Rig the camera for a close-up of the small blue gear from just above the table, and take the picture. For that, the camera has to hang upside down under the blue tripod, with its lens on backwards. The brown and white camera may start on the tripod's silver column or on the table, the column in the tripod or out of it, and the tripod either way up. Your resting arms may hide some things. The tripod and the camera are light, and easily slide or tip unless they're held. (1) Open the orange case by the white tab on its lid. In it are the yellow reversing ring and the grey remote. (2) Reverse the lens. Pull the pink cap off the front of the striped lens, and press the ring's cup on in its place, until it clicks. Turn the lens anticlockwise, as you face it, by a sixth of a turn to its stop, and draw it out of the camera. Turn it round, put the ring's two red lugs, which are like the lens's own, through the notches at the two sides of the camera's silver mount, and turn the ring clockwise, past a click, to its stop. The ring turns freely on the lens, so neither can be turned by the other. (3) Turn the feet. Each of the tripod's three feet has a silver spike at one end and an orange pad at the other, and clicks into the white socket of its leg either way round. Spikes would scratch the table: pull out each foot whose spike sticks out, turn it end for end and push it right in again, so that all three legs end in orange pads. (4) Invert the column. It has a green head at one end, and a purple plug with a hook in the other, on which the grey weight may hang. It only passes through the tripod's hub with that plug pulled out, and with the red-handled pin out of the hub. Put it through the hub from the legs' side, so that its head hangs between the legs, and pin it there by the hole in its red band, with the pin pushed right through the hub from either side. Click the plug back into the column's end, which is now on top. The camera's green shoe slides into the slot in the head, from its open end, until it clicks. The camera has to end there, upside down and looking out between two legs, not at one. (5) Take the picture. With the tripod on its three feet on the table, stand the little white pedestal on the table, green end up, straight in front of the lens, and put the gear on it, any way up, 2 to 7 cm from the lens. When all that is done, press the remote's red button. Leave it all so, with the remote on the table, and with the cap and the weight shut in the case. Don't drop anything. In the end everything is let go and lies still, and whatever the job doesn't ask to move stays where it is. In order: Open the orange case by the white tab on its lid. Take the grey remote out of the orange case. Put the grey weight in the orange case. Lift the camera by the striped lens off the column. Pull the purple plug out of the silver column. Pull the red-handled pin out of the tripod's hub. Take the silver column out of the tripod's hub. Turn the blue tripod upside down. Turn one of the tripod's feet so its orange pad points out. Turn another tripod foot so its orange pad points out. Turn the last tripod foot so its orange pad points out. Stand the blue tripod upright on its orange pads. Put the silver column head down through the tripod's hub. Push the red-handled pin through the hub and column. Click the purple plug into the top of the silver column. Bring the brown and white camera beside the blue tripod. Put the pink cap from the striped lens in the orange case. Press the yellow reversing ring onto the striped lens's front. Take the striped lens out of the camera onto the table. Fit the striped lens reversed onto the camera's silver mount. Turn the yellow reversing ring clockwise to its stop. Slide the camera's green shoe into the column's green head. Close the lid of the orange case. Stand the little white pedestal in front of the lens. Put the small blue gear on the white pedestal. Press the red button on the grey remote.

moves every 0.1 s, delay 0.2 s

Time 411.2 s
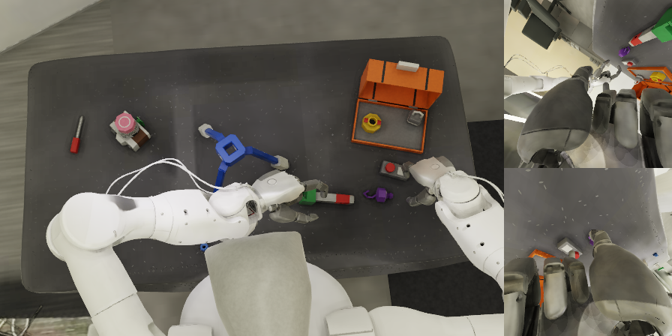C576 R602869331495599488500488401052e635777248 L539836314571567478538489592040e424771291

L503487495501503498500
L502487495501504498500
L502490497500503499500
L500490499500502498500
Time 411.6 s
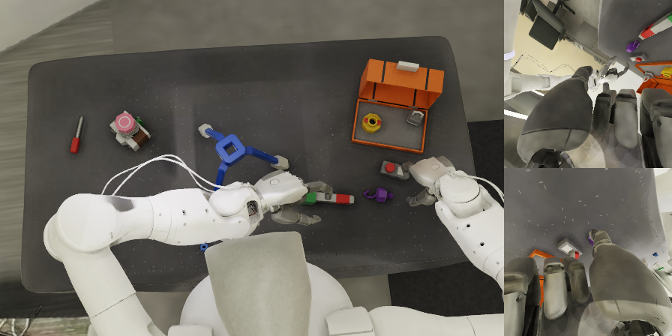C576 R602869331495599488500488401052e635777248 L540830312572565476543486589040e423769290

L499487500501501497500
L499486501501501497500
L499486501500502496500
L499486501500502496500
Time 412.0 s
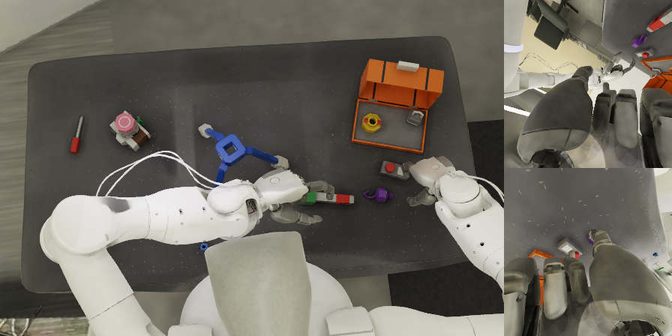C576 R602869331495599488500488401052e635777248 L540825312574563475544484588040e421768289

L499486501500501497500
L499490500
L497492503500501498500
L495490506500500496500
